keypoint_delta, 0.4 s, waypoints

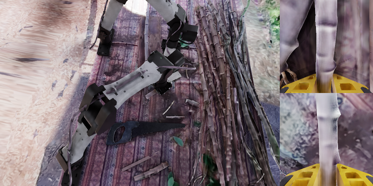R 99 650 275, 14 99 8, 56 -1 -83, 16. L 164 710 501, -1 100 -10, -98 1 21, 15. Camera 729, 0 93 36, 100 0 0

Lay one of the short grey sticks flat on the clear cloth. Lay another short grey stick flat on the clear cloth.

R430455480508497506498498540 L500500500512500497488500503
